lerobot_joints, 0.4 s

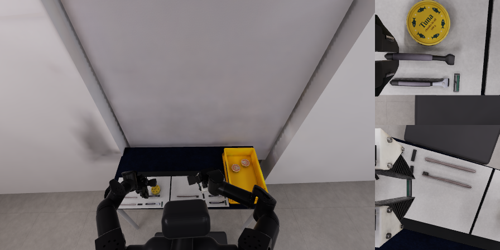R joints -51 -36 75 -102 21 45 66, 487 -83 167, 17 17 -97, 94 27 21, 38. L joints -70 32 -130 -45 41 -1 -45, 458 330 41, -7 -18 -98, -100 -4 8, 12. Camera -55 -47 1398, 69 4 -73, 2 -100 -4
{"right_j1.pos": -51.3, "right_j2.pos": -35.5, "right_j3.pos": 74.7, "right_j4.pos": -102.1, "right_j5.pos": 20.6, "right_j6.pos": 45.0, "right_j7.pos": 65.8, "right_grip.pos": 46, "left_j1.pos": -70.5, "left_j2.pos": 32.5, "left_j3.pos": -129.9, "left_j4.pos": -44.9, "left_j5.pos": 40.7, "left_j6.pos": -1.3, "left_j7.pos": -44.5, "left_grip.pos": 15}

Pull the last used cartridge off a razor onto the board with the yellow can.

{"right_j1.pos": -51.3, "right_j2.pos": -35.5, "right_j3.pos": 74.7, "right_j4.pos": -102.1, "right_j5.pos": 20.6, "right_j6.pos": 45.0, "right_j7.pos": 65.8, "right_grip.pos": 0, "left_j1.pos": -68.7, "left_j2.pos": 32.3, "left_j3.pos": -129.7, "left_j4.pos": -44.9, "left_j5.pos": 40.2, "left_j6.pos": -1.0, "left_j7.pos": -40.3, "left_grip.pos": 0}
